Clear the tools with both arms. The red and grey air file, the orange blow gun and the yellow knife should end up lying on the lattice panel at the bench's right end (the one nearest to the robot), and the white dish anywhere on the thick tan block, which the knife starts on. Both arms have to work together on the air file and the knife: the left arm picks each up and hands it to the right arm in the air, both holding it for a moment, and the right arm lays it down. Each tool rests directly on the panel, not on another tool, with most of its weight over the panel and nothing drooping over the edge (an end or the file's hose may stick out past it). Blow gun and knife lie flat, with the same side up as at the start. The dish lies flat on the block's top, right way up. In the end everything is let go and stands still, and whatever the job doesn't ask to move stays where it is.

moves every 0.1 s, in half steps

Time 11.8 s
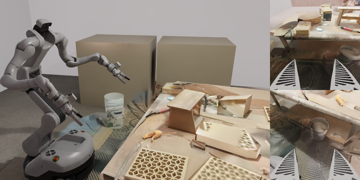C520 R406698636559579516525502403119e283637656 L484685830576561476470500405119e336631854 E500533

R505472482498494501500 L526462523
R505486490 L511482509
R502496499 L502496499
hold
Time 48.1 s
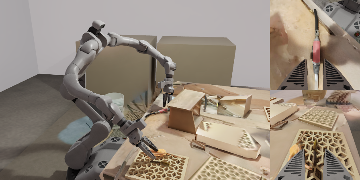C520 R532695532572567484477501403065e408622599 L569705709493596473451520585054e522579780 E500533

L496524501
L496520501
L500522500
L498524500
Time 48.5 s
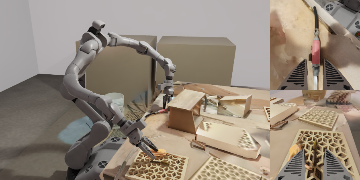C520 R532695532572567484477501403065e408622599 L569708708493596473451520585054e522581778 E500533

L496520501
L498514500500502500483
L498512502500502500483
L498508502502502500465
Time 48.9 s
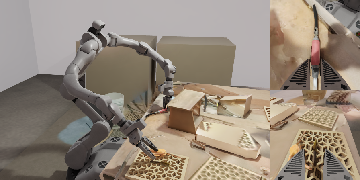C520 R532696532572567484477501403065e408622599 L569710708492596473451520585030e522582777 E500533

L498504502502502500476
L500504502502500498485
L501504504502500498485
L501504504502502500485
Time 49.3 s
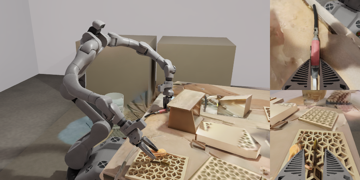C520 R532696532572567484477501403065e408622599 L569711708493596473451520585026e522582777 E500533

L501486504
L501468504
L500448500
L502436498
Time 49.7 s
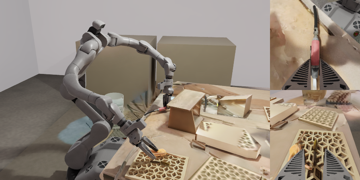C520 R532696532572567484477501403065e408622599 L568705709492596475452519586026e522579779 E500533

L506456497
L506482499
L502496498
L500496498e502488498
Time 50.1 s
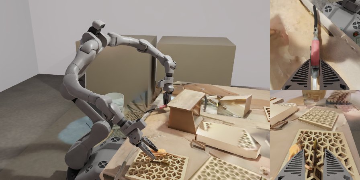C520 R532696532572567484477501403065e408622599 L568701709492596474452519586026e522577781 E500533

L500496498e502488498
L505492495
L501496494
hold
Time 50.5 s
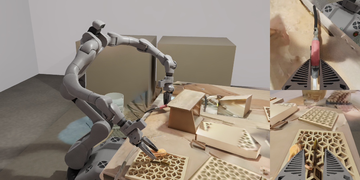C520 R532696532572567484477501403065e408622599 L569701708493596474452519586026e522576781 E500533

hold
hold
hold
hold
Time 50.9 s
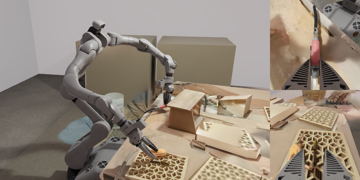C520 R532695532572567484477501403065e408622599 L569701708493596474452519586026e522576780 E500533

R505496507500498498500e498500500
R519484527497492496500e494500501
R539466558493482495500e490498502
R554446588488472492500e484496501
R562432621488464490500e480494502
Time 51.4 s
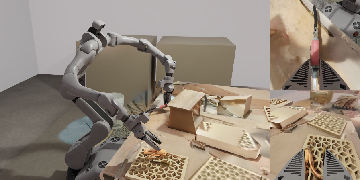C520 R540688545577563491491497400065e406621599 L569701708493596474452519586026e522576780 E500533

R563420649486460488500e476494502
R559410674483456487500e474492503
R549406696483450485500e472490501
R534402715483448483500e472490501
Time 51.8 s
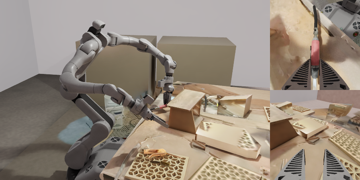C520 R551669580583555509521485403065e402619599 L569701708493596474452519586026e522576780 E500533

R516402725483448483500e472488501
R496404730483448483500e472488501
R477408725483450483500e474488501
R461414716485452482500e476488500
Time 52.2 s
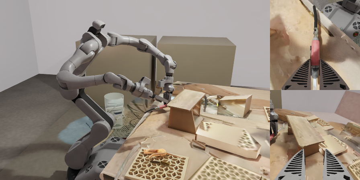C520 R550650623582548532549469419065e397617599 L569701708493596474452519586026e522576780 E500533

R450424700487456484500e478488500
R445436672489462486500e482488501
R446448642490468490500e486490500
R456462605492476491500e490492500
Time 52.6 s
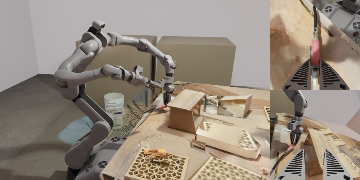C520 R540638655576543548564459435065e393615599 L569701708493596474452519586026e522576780 E500533

R470478562495486495500e492496501
R486492527498494498500e496498501
R495498507
hold
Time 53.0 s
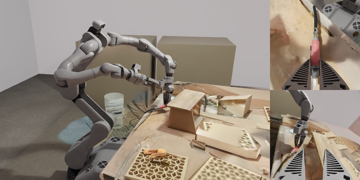C520 R538636660575543550566457438065e393615599 L569701708493596474452519586026e522575781 E500533

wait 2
L495476485495496497490
L492452469490492492490
L490426457486488488490
L491412451485486486490
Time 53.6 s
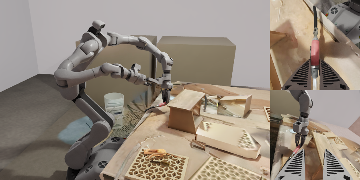C520 R538636660575543550566457439065e393615599 L566691701499595467448528581026e520571789 E500533

L490402445483484483490
L490396441482484481490
L487394439483484483490
L487394439483484483490
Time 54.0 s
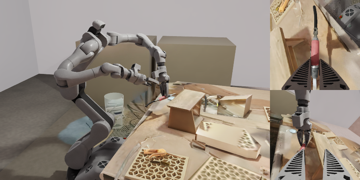C520 R538636660575543550566457439065e393615599 L563671688514589457444543571026e516565797 E500533

L487396439484484480490
L487396439484484480490
L484402442487486482490
L481412449489488484490
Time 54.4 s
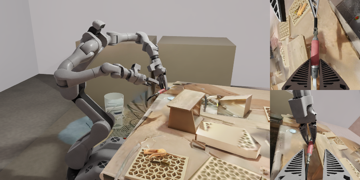C520 R538636660575543550566457439065e393615599 L560652677530582451443557560026e515560798 E500533

L470426457492492489490
L463436466495496493490
L461446472
L459452477
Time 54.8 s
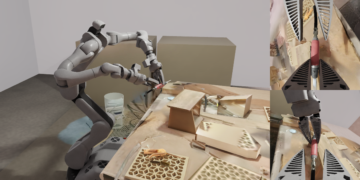C520 R538636660575543550566457439065e393615599 L552640671535579450444561556026e517557795 E500533

L469466483
L478476490
L491486495
L497492496
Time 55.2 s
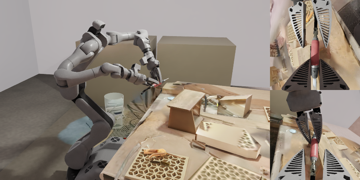C520 R538636660575543550566457439065e393615599 L548637669535579449444561556026e517555793 E500533

L502496498
L502496500
L502494500
L502494500
hold
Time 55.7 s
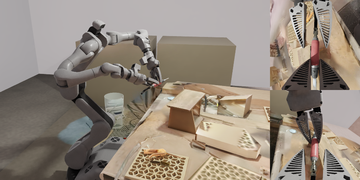C520 R538636660575543550566457439065e393615599 L548636669535579449444561556026e517555793 E500533

hold
R500500500500500500460
R500500500500500500460
R500500500500500500462
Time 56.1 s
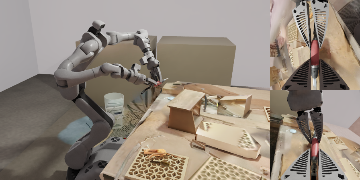C520 R538636660575543550566457439026e393615599 L548636669535579449444561556026e517555793 E500533

R502498500500500500484
R502500500500500500485
R502500498500500500485
hold
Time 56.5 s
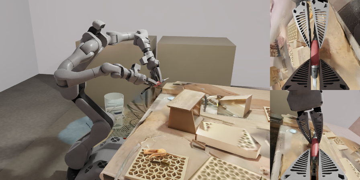C520 R538636660575543550566457439025e393615599 L548636669535579449444561556026e517555793 E500533

hold
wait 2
L500500500500500500527
L500500500500500500527
L500502500500500500522
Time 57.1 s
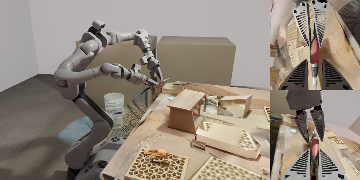C520 R538637660575543550566457439025e393615599 L549636669535579449444561556049e517555793 E500533

R499496504 L500502500500500500505
R499496504
R500498502
hold
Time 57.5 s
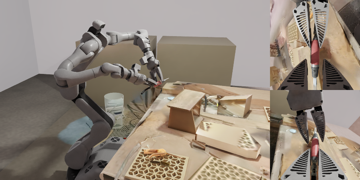C520 R538637660575543550566457439025e393615599 L549636669535579449444561556052e517555793 E500533

L495490505500500502540
L490476510500500502540
L480460516500500500540
L478450522500500500533
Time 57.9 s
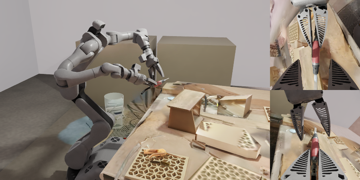C520 R538637660575543550566457439025e393615599 L546630671535579449444561556104e515552795 E500533

L480452522500500500523
L485458519500498500510
L490478512
L495492505
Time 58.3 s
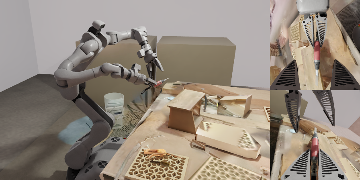C520 R538636660575543550566457439025e393615599 L544623673535578449444561556119e513549798 E500533

L496500503
hold
hold
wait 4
R505502491502504500490e498502502
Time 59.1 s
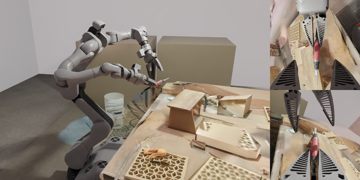C520 R538636660575543550566457439025e393615599 L543623674535579449444561556119e513549798 E500533

R522506466504510499490e501506504
R542514428511520502490e507510503
R561520388515528503490e513512502
R573528351517538503490e517516503
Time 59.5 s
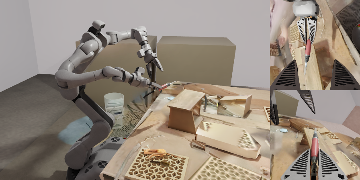C520 R547640643581541541556463426025e395617599 L543623674535579449444561556119e513549798 E500533

R575538318519546503490e521520504
R570550288521550502490e525520506
R560560266521556504490e529522505
R543570251523560504490e533522504
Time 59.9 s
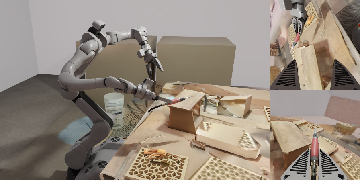C520 R560651601591539515526477406025e400620600 L543623674535579449444561556119e513549798 E500533

R519580243523562506490e535520504
R495590243521562506490e535520504
R470594253519562507490e535518504
R449596269518560507490e535516504
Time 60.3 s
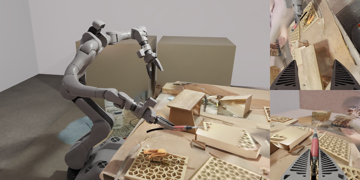C520 R558670551588544482484492402025e406624601 L543623674535579449444561556119e513549798 E500533

R433594295516556507490e533514504
R424588323515552505490e531512505
R421578354513546506490e527510503
R429566387509536506490e523508502
